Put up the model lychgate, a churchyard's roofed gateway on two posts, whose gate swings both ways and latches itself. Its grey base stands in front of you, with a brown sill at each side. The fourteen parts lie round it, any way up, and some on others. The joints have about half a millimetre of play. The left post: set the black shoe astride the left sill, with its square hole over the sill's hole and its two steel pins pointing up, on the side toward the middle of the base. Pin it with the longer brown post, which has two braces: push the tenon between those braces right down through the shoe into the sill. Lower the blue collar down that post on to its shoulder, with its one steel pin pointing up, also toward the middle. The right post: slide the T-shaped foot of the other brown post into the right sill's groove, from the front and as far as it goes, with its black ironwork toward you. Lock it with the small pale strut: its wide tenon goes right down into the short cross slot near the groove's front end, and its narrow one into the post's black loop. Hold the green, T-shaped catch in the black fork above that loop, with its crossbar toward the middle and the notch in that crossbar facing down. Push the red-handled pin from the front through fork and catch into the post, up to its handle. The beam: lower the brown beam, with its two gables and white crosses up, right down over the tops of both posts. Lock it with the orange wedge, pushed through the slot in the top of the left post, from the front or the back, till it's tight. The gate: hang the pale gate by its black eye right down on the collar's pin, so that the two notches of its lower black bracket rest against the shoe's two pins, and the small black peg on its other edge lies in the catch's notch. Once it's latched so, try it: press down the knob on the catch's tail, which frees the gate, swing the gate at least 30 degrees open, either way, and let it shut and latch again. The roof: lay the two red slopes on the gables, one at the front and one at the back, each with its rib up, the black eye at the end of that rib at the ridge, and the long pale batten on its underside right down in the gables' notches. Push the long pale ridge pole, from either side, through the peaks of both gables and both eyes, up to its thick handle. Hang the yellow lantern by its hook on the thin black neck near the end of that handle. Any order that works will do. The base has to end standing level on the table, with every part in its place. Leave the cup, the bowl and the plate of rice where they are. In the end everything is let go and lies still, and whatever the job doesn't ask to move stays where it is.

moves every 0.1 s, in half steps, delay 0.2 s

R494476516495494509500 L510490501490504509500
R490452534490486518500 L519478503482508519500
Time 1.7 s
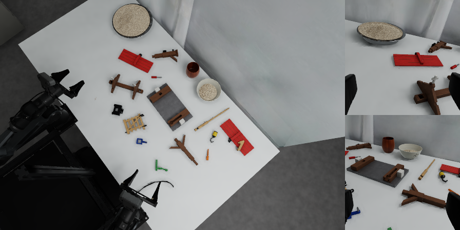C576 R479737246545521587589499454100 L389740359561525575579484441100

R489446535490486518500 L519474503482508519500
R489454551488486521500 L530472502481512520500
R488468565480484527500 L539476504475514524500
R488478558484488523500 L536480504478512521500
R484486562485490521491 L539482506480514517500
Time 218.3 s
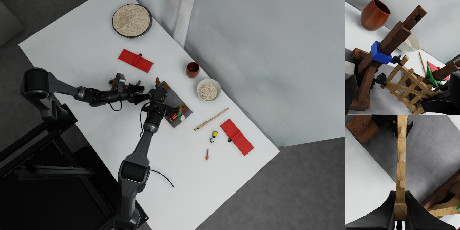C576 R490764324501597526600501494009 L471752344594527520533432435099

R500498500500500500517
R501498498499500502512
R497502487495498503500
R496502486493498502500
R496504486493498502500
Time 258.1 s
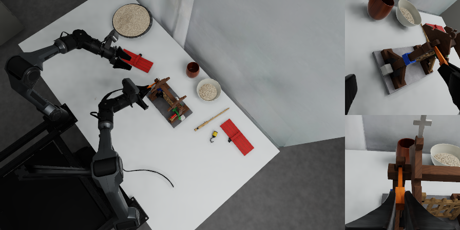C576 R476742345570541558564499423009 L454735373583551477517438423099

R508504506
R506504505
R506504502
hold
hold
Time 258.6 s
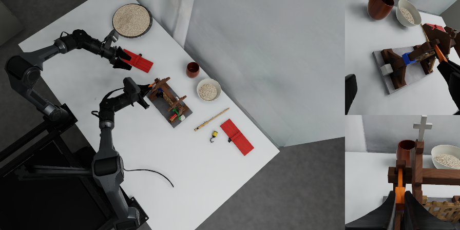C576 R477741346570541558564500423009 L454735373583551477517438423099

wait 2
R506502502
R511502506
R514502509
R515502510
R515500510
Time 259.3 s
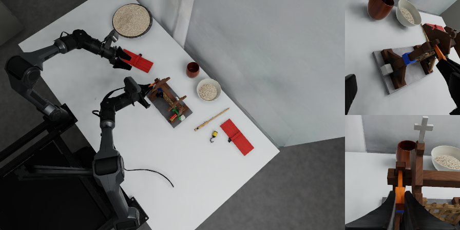C576 R478742346570541558564499423009 L454735373583551477517438423099

R511500506
R509500508
R511498509
R508498506
R505500504
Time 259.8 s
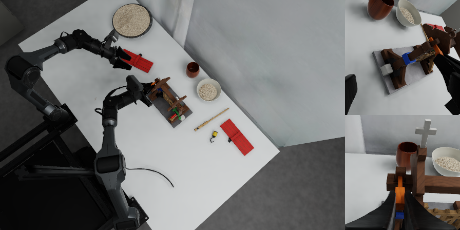C576 R481742348570541558564499423009 L454735373583551477517438423099

R504500501
R504500501
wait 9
R504500501
R507500504
R506500502
R506500502
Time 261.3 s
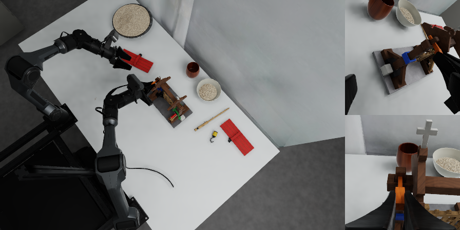C576 R481742349570541558564500423009 L454735373583551477517438423099

R507500501
R507500501
R506500499
R504500501
R504500501
R504500501
R504500501
R504500501
R504500501
R504500501
R504500498
R504500498
R500500500
R494502501
R494502501500500500514
R494502501500500500506
R494502501
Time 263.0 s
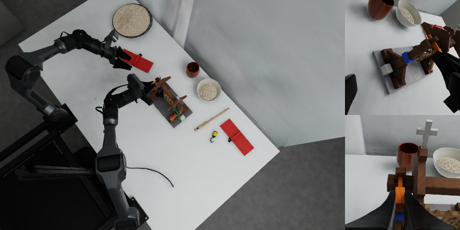C576 R481742350570541558564500423010 L454735373583551477517438423099

R499502494
R498502496
R498502496
R498502496
R498502496
R498502496
R498502496
R498502496
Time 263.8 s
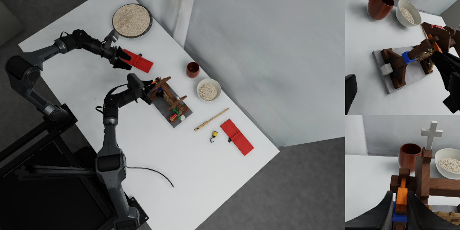C576 R481741350570541559564500423015 L454735373583551477517438423099

R497502497
R497502497
R497502497
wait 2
R492498494
R488494490
R474486478
R460476470
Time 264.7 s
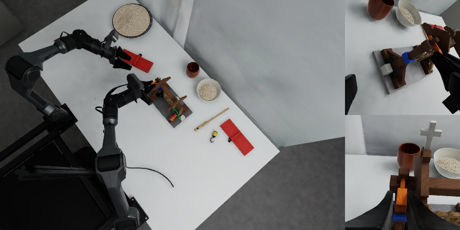C576 R481742349570541558564499423015 L454735373583551477517438423099

R454462459493486502500
R454452452485474506500
R473456451479462506500 L509490489514502502500
R485468456476454506500 L519480480530504502500
R503490459481450505495 L535470464541502500490
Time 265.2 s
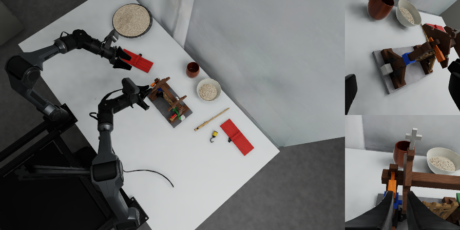C576 R477736341568544558567493426015 L454735374583551478517439423099

R515502460482448503495 L548468452545500499490
R516508462486452504500 L553472445541496498472
R514510465492454504500 L555478444534492494476
R504508470495458503500 L549482450526490493488
R502510470499458504500 L549488447519486493476
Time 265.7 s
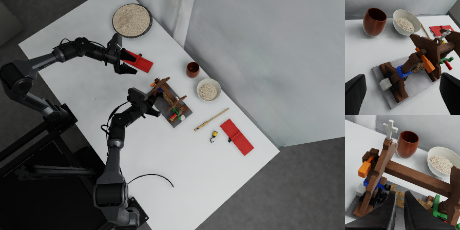C576 R484735330551555566585483449010 L462727365584554491515461409074

R503510469500458503500 L550490443513484490477
R501512467502460504500 L547494440510482491488
R498512465505458504491 L544506438506478489476
R497510463509456505491 L541516435503472490477
R494508464511458506500 L538524438504472493488
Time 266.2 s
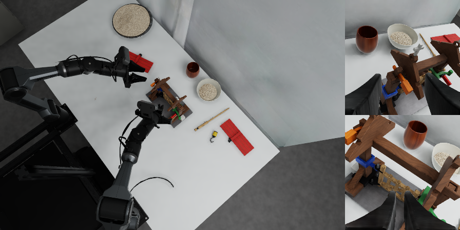C576 R491739320535559573594482470005 L473725352587549504520473406040

R494508464513458506500 L532542446507468495476
R494506464519456508500 L528564451507464498477
R492502472521462509500 L521566463506468499491
R506500484525464513500 L519572471513468500500
R521504494527462517500 L516580477518466500500
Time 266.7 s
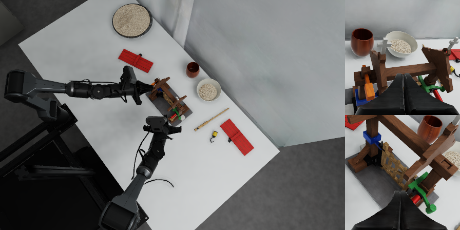C576 R496745310514557581599485493000 L481730339587543523537474411000

R514504502523468516500 L512566486516472500500
R519510518520474514500 L514564496518474497500
R530510536518478513500 L519562503522474495500
R528506539518482513500 L519556503521478494500
R525508536514486512500 L522556505524484494500
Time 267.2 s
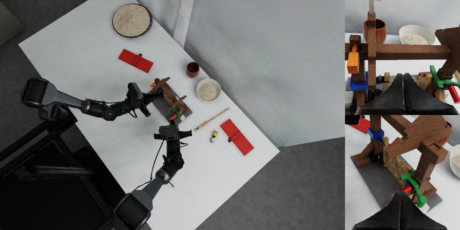C576 R504750308496549587599494508000 L484744335580540544553484417000

R515506536512488510500 L522550508524488494500
R510504535511490509500 L522544511522490492500
R504498529509492508500 L518536507518494494500
R495490522509494508500 L516528503515496494500
R487484515509494508500 L514522502514498496500
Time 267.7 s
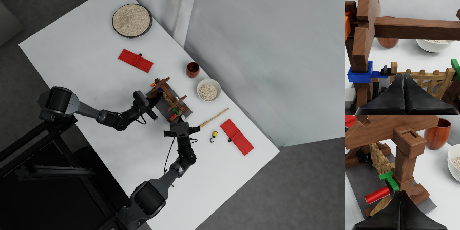C576 R512756313490546588599497513000 L487756338575532558563494422000

R484480513509494505500 L513518500511500496500
R484480513509494505500 L510516501511500496500
R484480513509494505500 L510514501511500496500
R484480513509494505500 L509514502510500498500
R485484511507496504500 L509514502508500496500
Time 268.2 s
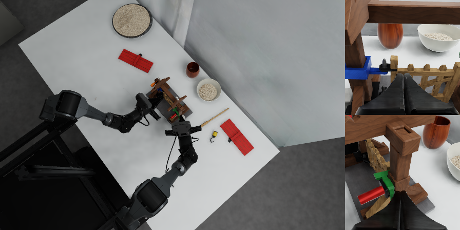C576 R513757314489546588599498513000 L489760339574528561564497423000

R489490507505496504500 L507512504508500496500
R493494505 L506506502507500498500
R497496503 L503502503505500497500
hold
hold
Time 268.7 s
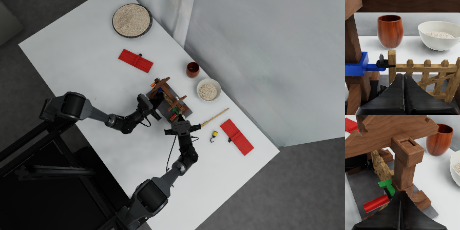C576 R512755315486543589599500516000 L490763339574526562565499424000

hold
hold
hold
hold
hold
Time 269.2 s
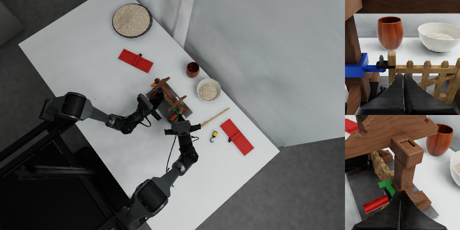C576 R512754315486543589599500515000 L491763339574524562564499424000

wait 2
R496508502
R493516502
R494522501
R496524499
R497524497
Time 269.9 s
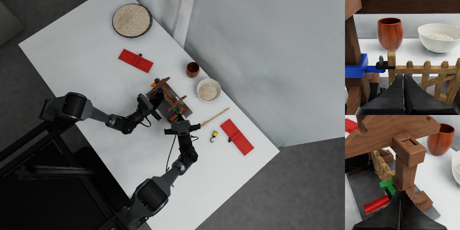C576 R511755316486542589599500516000 L491763339574523563564500423000

R497524497
R495522496
R495524496
R497518495
R497512495
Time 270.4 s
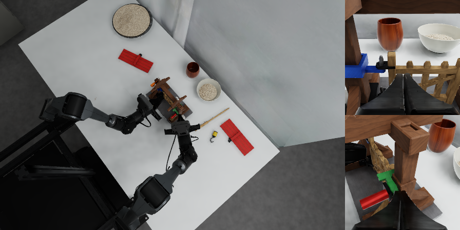C576 R511759316486542589599500515000 L491763339574523563564500423000

R497510495
R497510495
R497510495
R497508495
R497508495
